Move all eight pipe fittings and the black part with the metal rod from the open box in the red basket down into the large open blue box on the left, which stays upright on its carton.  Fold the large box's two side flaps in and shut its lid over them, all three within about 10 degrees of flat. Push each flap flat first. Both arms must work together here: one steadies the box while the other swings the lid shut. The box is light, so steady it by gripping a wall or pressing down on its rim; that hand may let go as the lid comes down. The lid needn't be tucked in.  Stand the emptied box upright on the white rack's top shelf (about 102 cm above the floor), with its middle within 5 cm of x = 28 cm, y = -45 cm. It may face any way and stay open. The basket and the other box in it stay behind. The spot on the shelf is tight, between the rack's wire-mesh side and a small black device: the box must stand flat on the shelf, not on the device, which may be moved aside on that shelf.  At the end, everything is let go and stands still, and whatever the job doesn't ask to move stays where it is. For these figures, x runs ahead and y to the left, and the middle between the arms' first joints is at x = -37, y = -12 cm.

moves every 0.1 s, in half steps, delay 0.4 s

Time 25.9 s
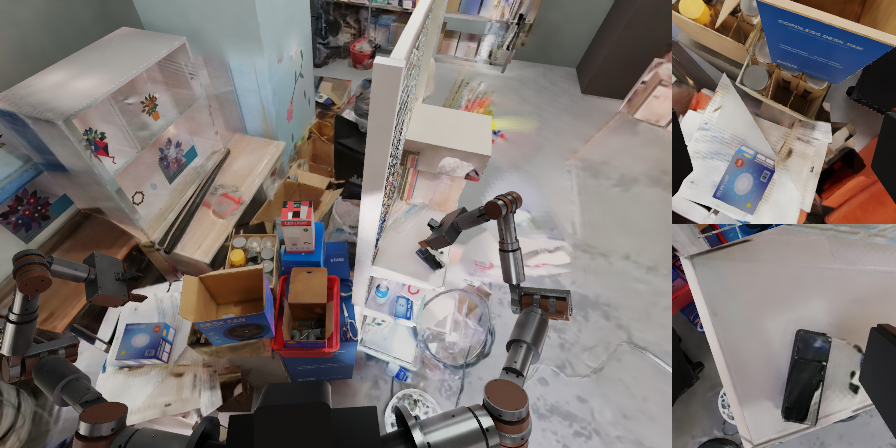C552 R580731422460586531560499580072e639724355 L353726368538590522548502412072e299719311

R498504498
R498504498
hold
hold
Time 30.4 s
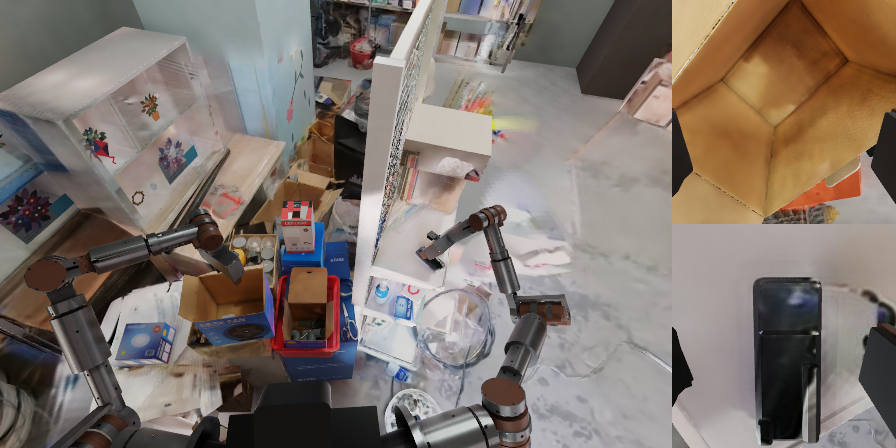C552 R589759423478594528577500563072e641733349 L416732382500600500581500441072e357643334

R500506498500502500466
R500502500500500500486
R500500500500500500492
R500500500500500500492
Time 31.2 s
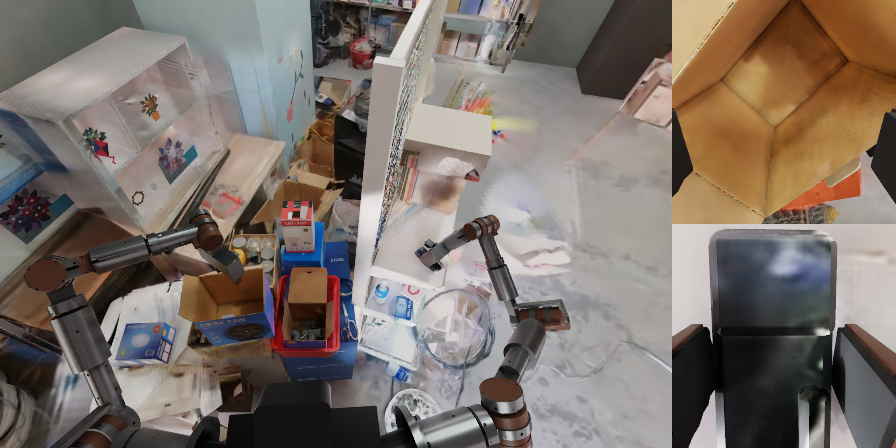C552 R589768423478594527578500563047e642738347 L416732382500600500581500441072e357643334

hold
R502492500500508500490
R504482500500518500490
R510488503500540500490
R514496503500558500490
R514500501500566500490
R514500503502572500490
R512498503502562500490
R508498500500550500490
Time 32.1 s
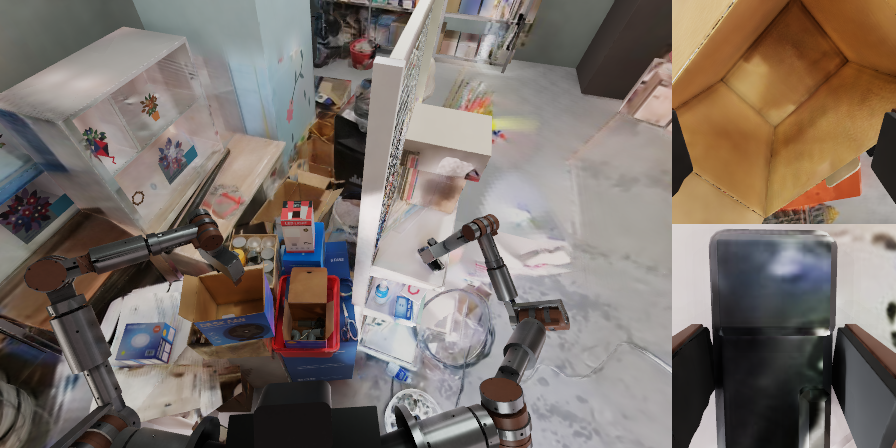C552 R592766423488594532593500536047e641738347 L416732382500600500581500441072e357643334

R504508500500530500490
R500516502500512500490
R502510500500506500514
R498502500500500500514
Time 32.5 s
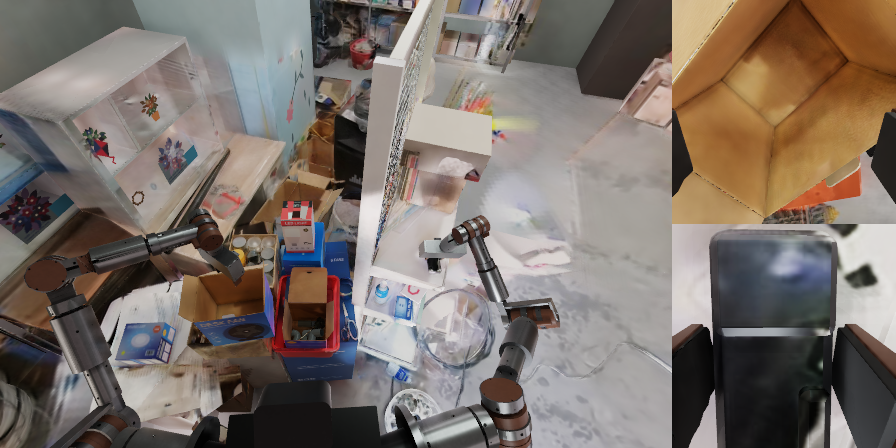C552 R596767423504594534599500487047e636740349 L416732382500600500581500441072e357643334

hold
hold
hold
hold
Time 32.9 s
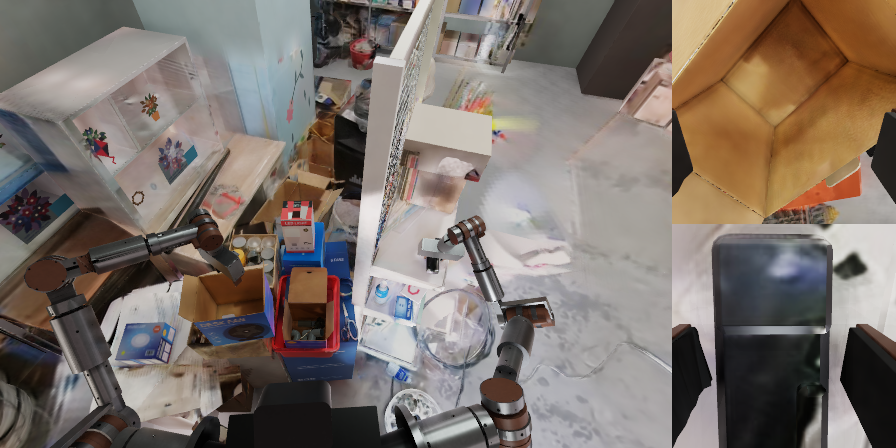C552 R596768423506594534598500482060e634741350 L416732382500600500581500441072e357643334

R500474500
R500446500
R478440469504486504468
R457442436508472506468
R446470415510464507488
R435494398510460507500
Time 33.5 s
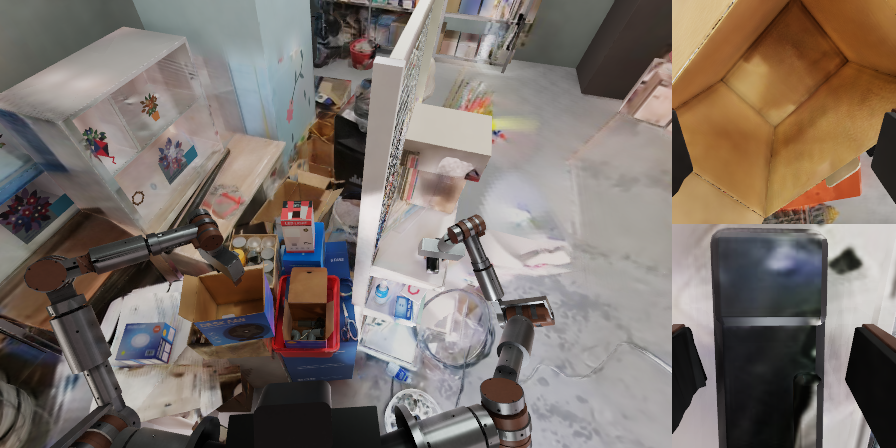C552 R596763423507594534598499482060e635740350 L416732382500600500581500441072e357643334

R435500394510460507500
R435500396510458507500
R431504400510456507500e614384458
R427508402510456509500e668212435
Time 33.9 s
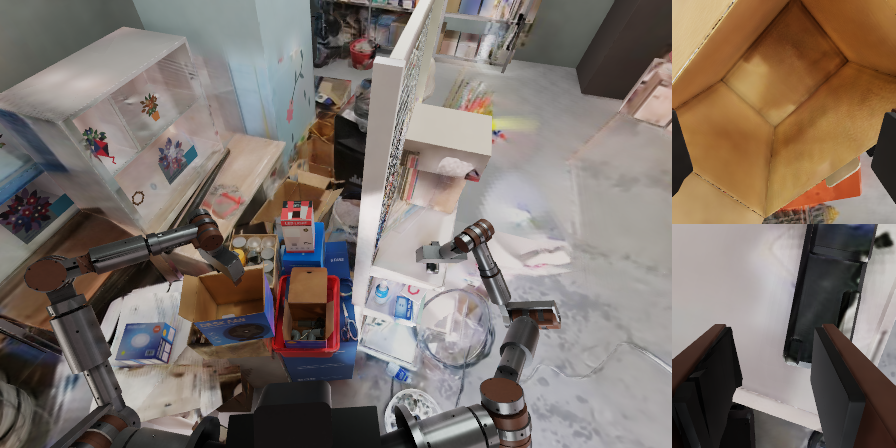C552 R583755405491591540599506509029e640738348 L416732382500600500581500441072e357643334

R435520408510456505500e605230449
R409534403509448511500e550282469
R388554414511442513500e506364498
R377568432513440511500e472440529
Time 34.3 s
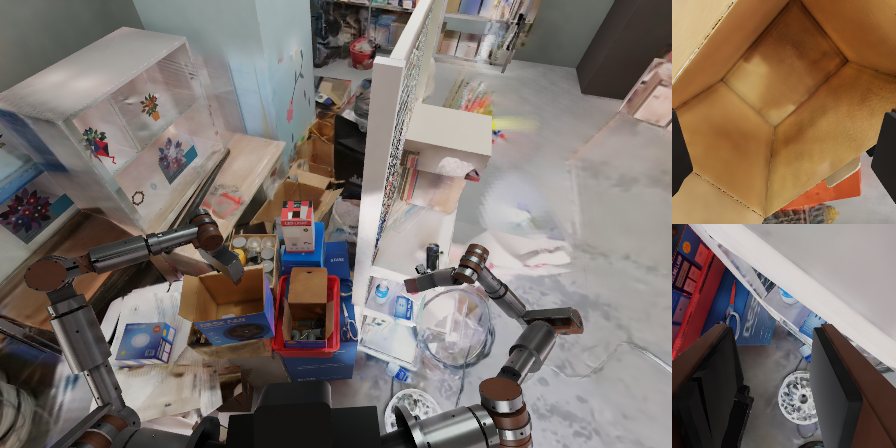C552 R566755386474587541591508540029e651727343 L416732382500600500581500441072e357643334

R380566458512446509500e445506551
R387558476510456507500
R389560480510458507500
R389560476508458506500
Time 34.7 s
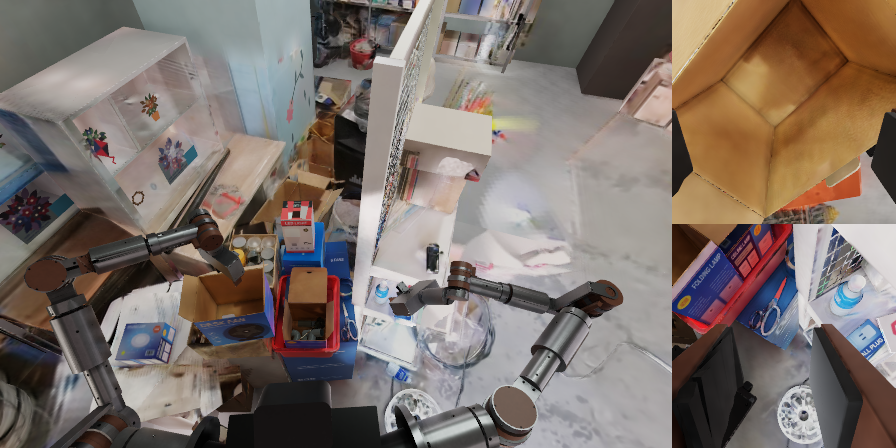C552 R544763373453581536570509571029e655704343 L416732382500600500581500441072e357643334

R391560478508458506500
R389558478508458508500
R389560478506460506500
R389560480508460506500
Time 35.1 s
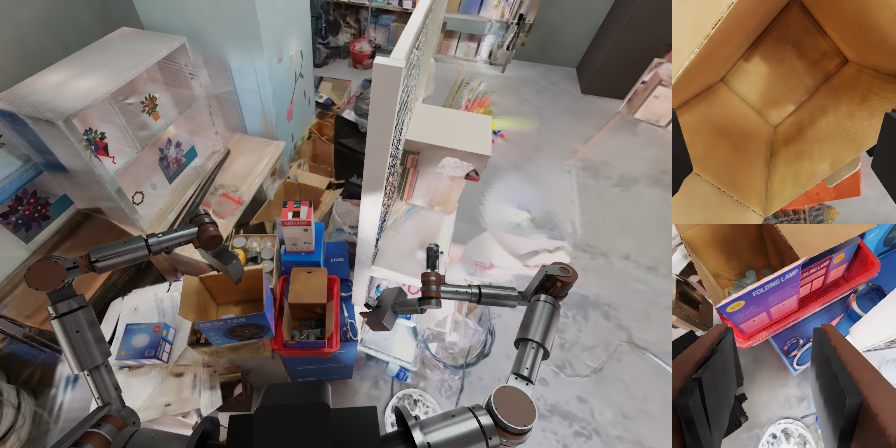C552 R520775369439576524542506590029e641710354 L416732382500600500581500441072e357643334

R397562487506472504500e411576511
R404568491502486502500e412582501
R426552492498494502500
R450538495
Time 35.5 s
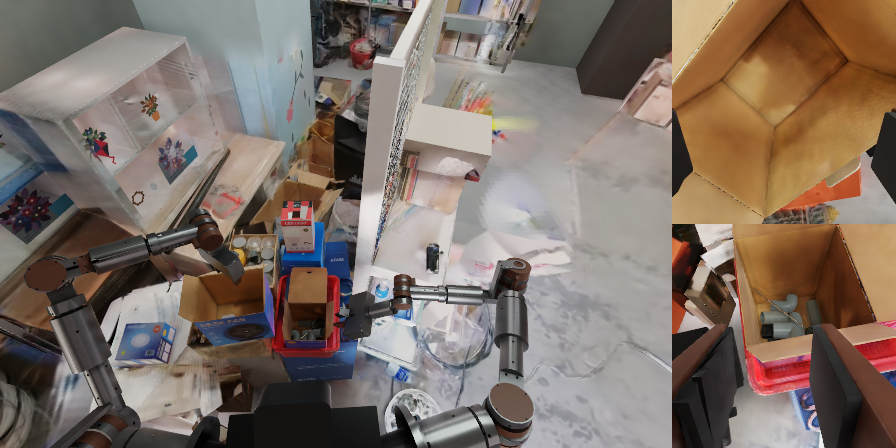C552 R493789365430571507509499600029e621725361 L416732382500600500581500441072e357643334

R476518499
R492504498
hold
hold
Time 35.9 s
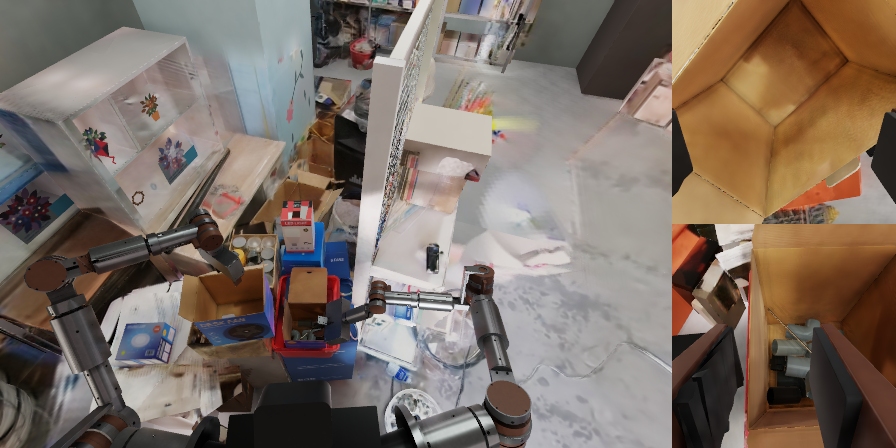C552 R480800364429571503504500600029e609734361 L416732382500600500581500441072e357643334

R499514488500498500500
R495528476500496500500
R495538472500496500500
R496542470500496500500
R499542482
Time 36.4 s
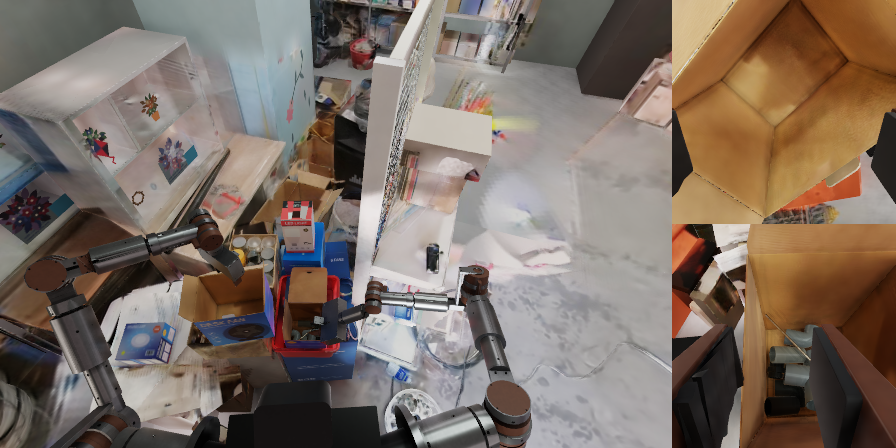C552 R478801363429570503504499600029e607737361 L416732382500600500581500441072e357643334

R504542494
R512532497
R518522497
R518518501e519514489
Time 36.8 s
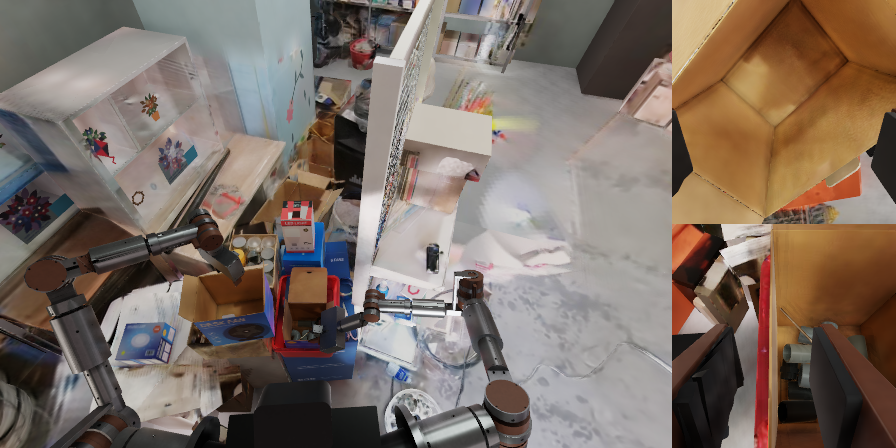C552 R477809359429570501501499600029e606741359 L416732382500600500581500441072e357643334

R520516501e519514489
R512510499500500500471
R504504500500500500471
R500500500500500500492
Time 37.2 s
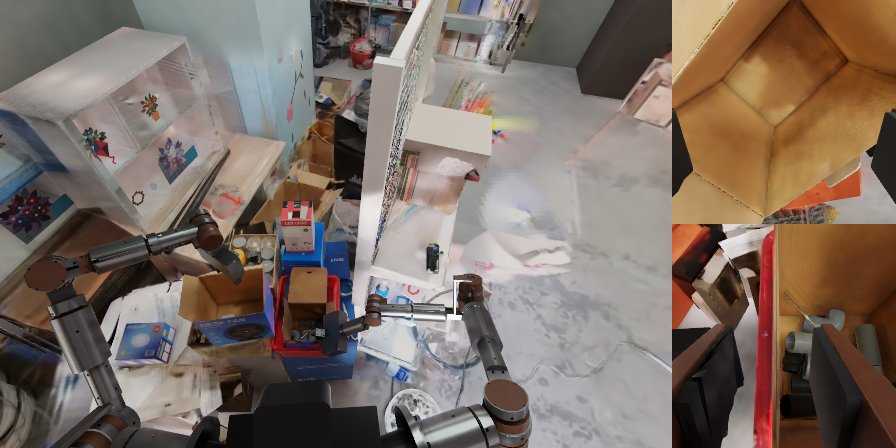C552 R481815358429570501501499600029e607744358 L416732382500600500581500441072e357643334

hold
hold
hold
hold
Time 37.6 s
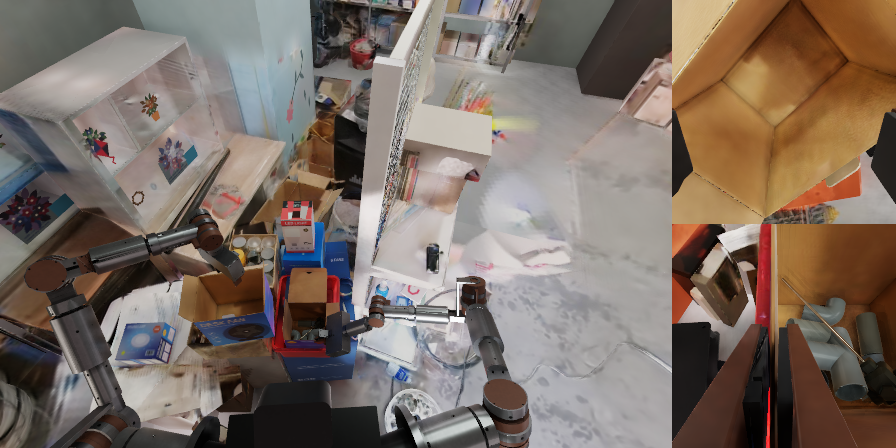C552 R483816359429571502501499600003e610745356 L416732382500600500581500441072e357643334

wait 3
R498492504504500502498
R494482508508500504498
R496472506506500502498
R498464504
R498456504
R498454502
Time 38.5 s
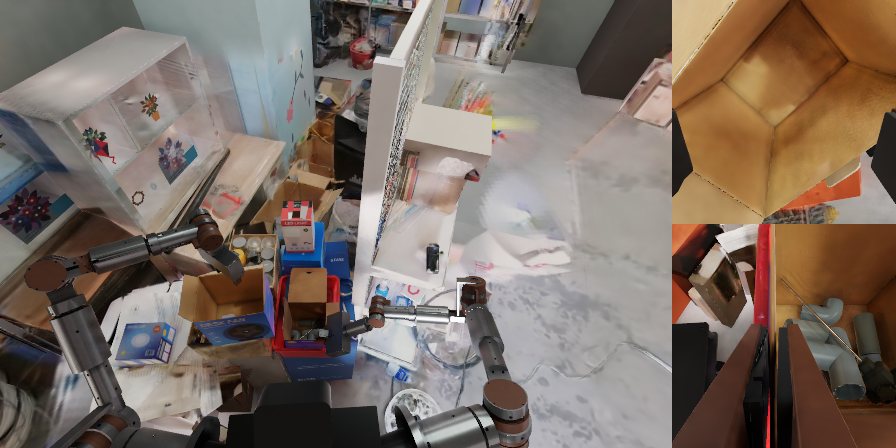C552 R482816358429570503502498600003e610744357 L416732382500600500581500441072e357643334

R498442502
R498430502
R498424504e508474508 L526500495500502500500
R500422504e508476508 L555500489500504500500
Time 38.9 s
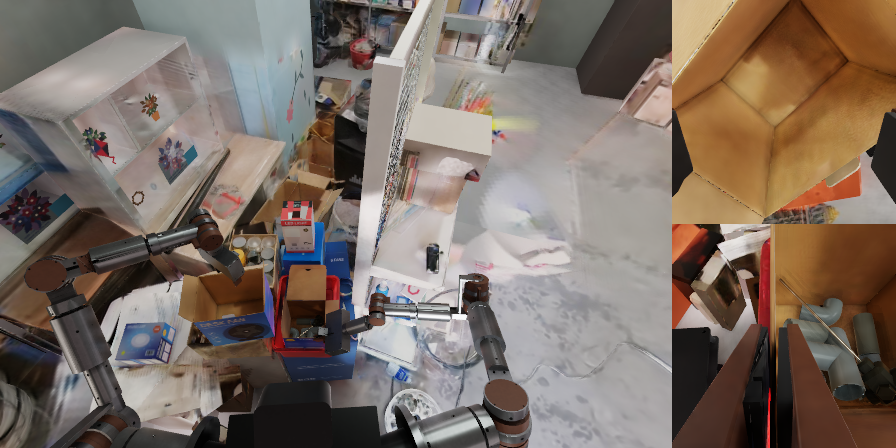C552 R482806358429570503502497600003e611740359 L416732382500600500581500441072e358643334

R498422502 L589502485500506500500
R498422502 L613504482500508500500
R502422500 L623504478500510500500
R504422496 L625504476498510500500
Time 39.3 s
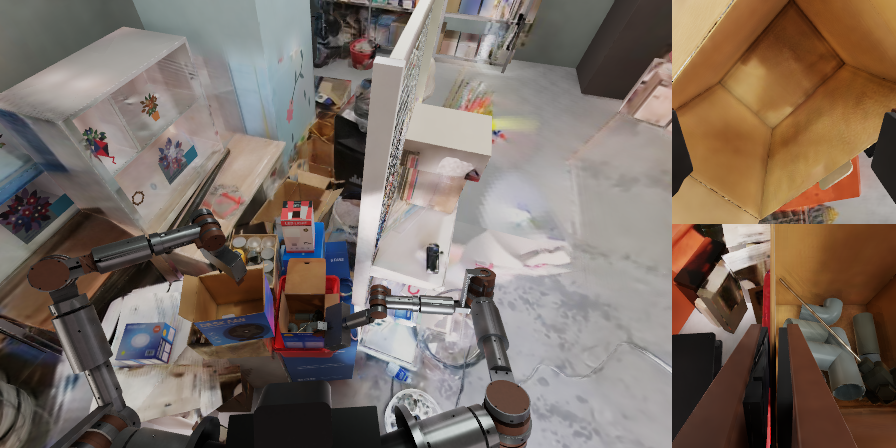C552 R482792358429570503502497600003e611734361 L421732381500600500580500440072e363643335

R508428492502496502498 L625504476498510502500
R515434489e514476503 L627506479500510500500
R519438485502496500498e516476503 L625506478502510500500
R519438481502494500498 L619506478500508500500
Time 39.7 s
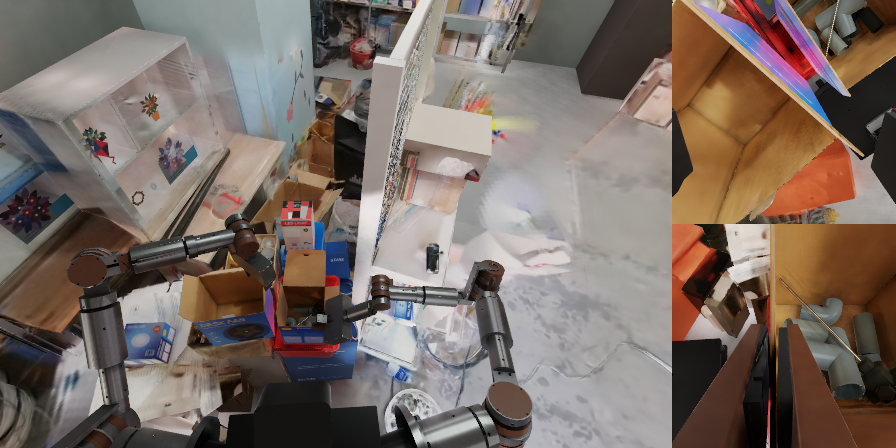C552 R482776358429570503502498600003e612727363 L447732377501600500576499436072e383644337

R517444485 L579522484500506500500
R515452489502496502498 L542538492500506500500
R508474494 L514524497
R502494500 L502506498
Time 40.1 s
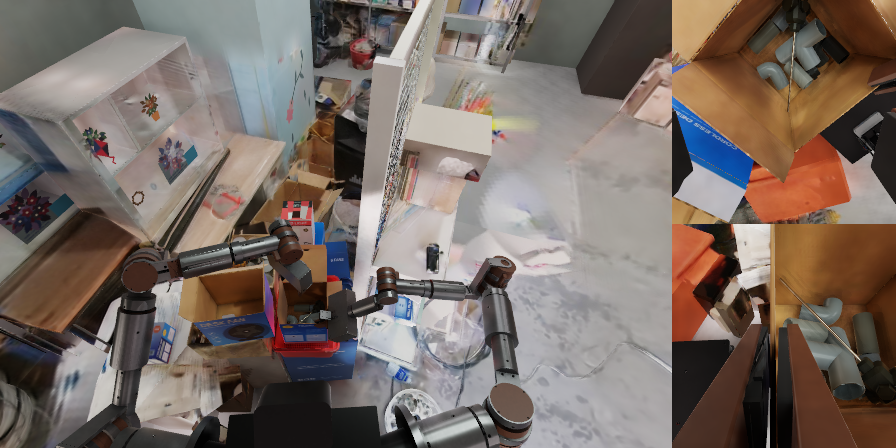C552 R486762354428570501498498600003e615720364 L474733373501600500572499431072e403648337

hold
hold
L494528496496500498460
L486554491490498495460
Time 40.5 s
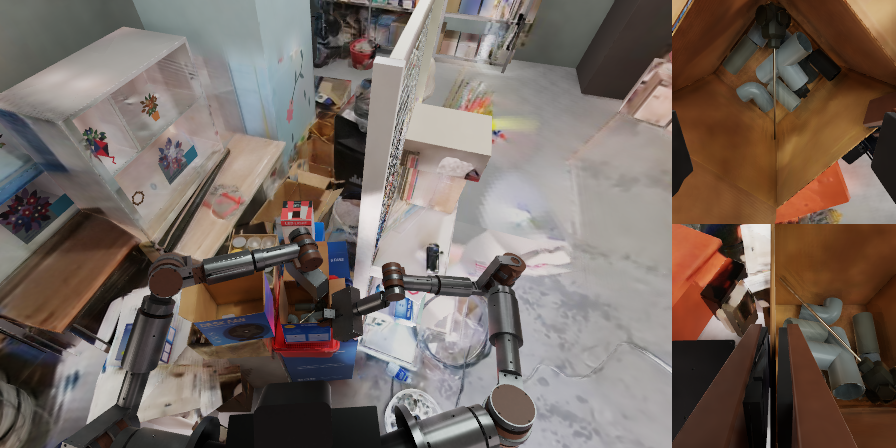C552 R488756352428569500497497600003e617716365 L479738371501600499570499429072e411652337

L483588489488498495462
L483612489488498495476
L484604493492498498492
L492588498
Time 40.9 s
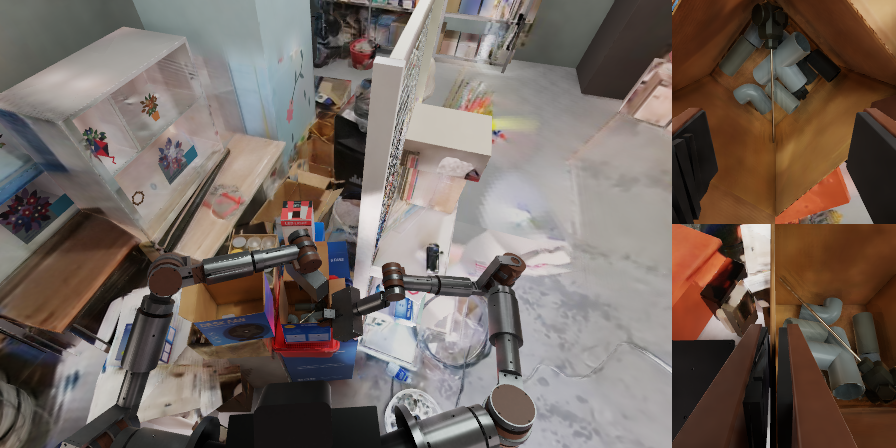C552 R488756352428569500497497600003e617716365 L479743370502600496570496429037e410655339

L496560498
L496536498
L496526502
L496522502
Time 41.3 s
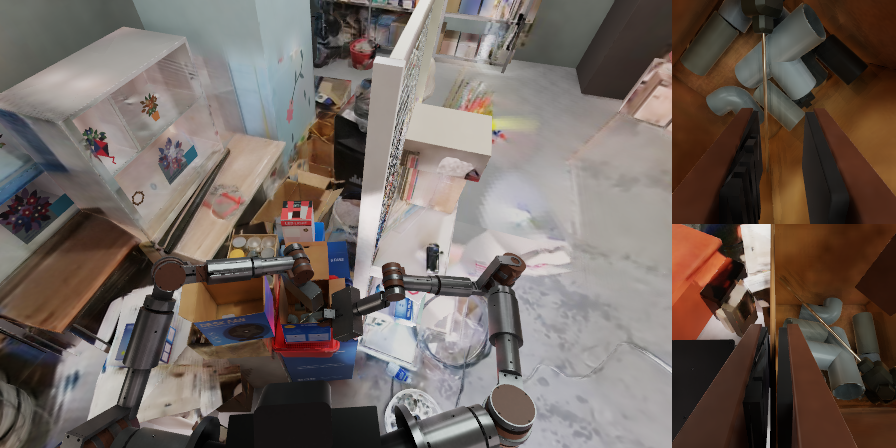C552 R488756352428569500497497600003e617716365 L476765369505599491571490430015e407663345

L494522504502500504500
L494524506506500506500e508516504
L488524497501502512500e514524505
L483526485493502518500
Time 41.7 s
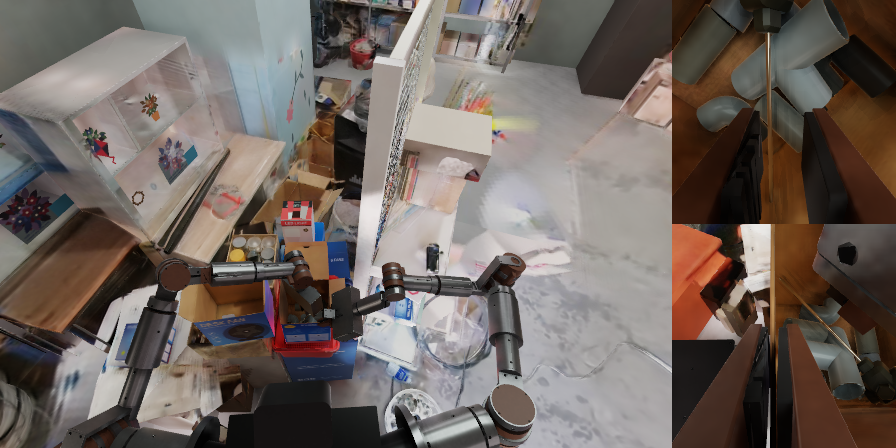C552 R488756352428569500497497600003e617716365 L475771369505599491571490430015e408667346

L493516490495500510500
L502504498
hold
hold
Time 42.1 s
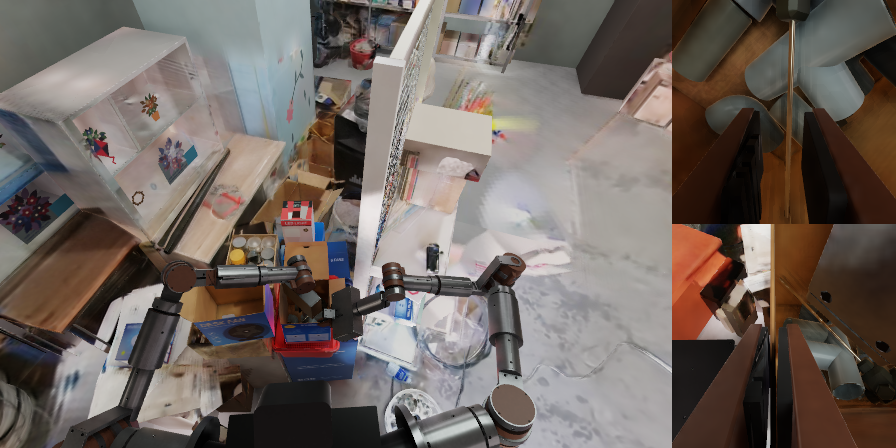C552 R488756352428569500497497600003e617716365 L472776369496600491571496430015e410670347

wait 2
L500512494498500502500
L499524490496500506500
L498530492
L500530496
L496528498
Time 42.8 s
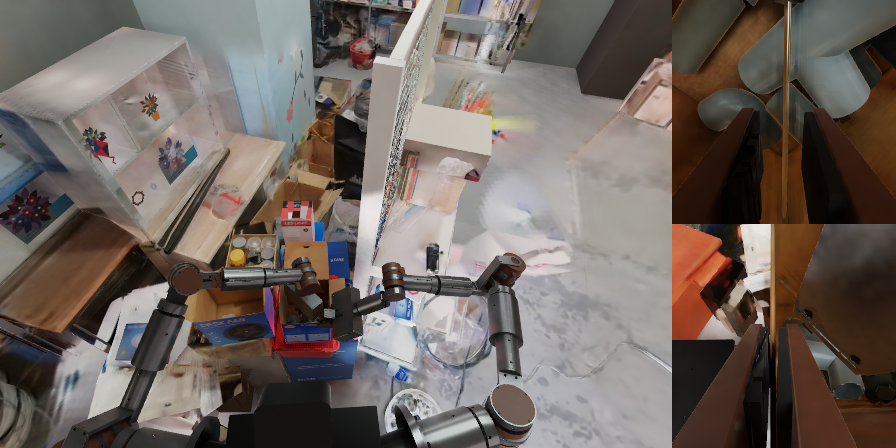C552 R488756352428569500497497600003e617716365 L473778369495599490572497430015e413673347

L496528498e491524512
L498516500500500500485e491520510
L502504496498500498485
hold
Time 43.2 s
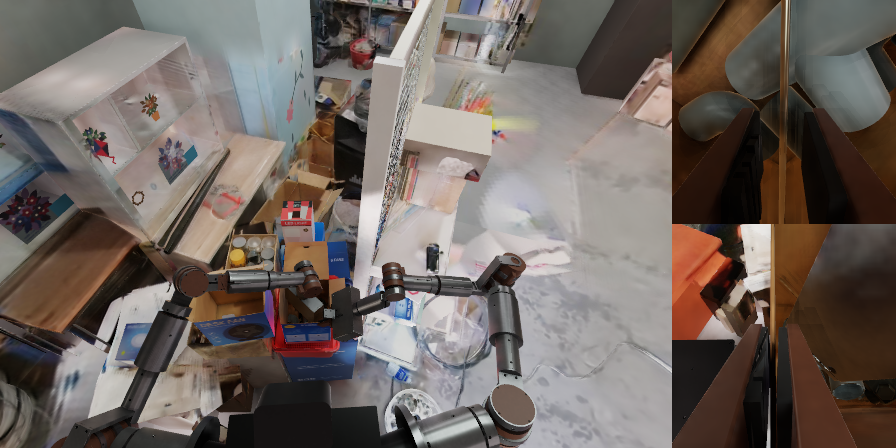C552 R488756352428569500497497600003e617716365 L472784367493599489572497430015e414677347

hold
hold
hold
hold
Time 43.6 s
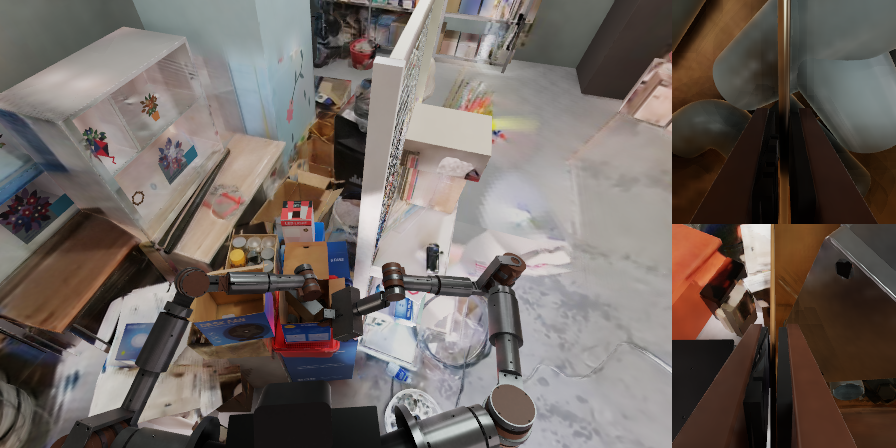C552 R488756352428569500496496600003e617716365 L472786367493599488571497430005e414679348

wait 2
L500478500498500502496
L502456500496498504496
L504434502487494509496
L504420500479492517496
L506404498487494509496
L512392501
L508384502
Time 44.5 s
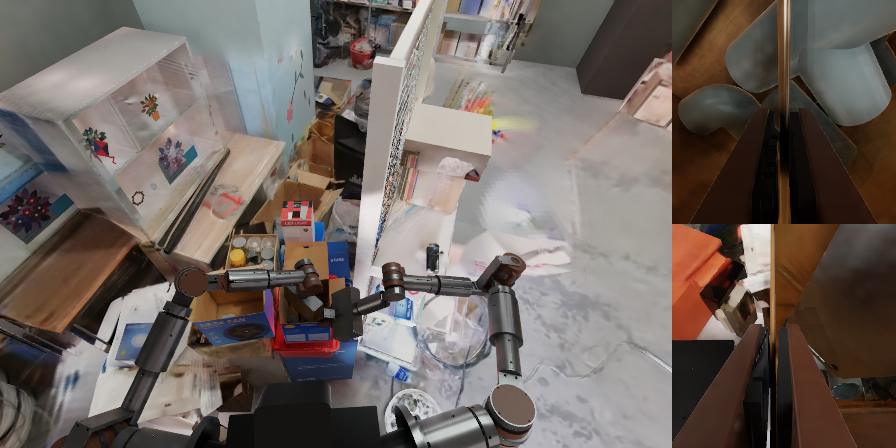C552 R488756352427569500497496600003e617716365 L471775367487597480574497433004e416677347

L508382502e507464482
L506382502e513468479
L506384500
L492384504504498498496
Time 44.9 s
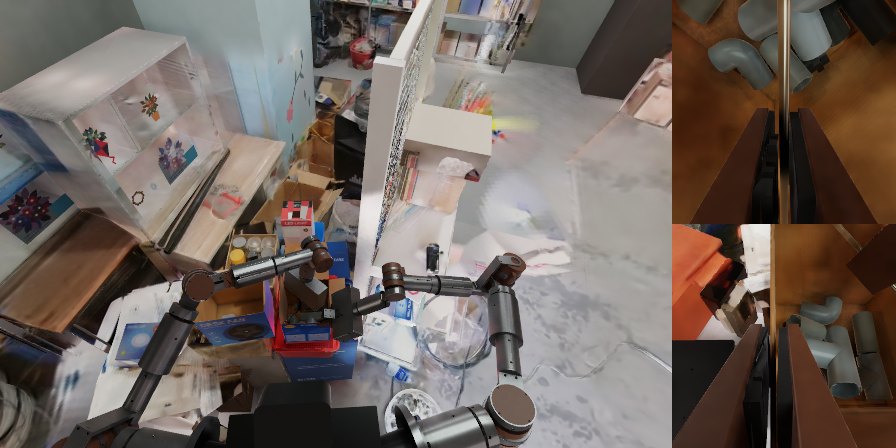C552 R488756352428569500497496600003e617716365 L472755367485596476575495434005e420673343

L480388503506494496496
L437422509506494496496
L403458515506494494496
L387478516506494494496
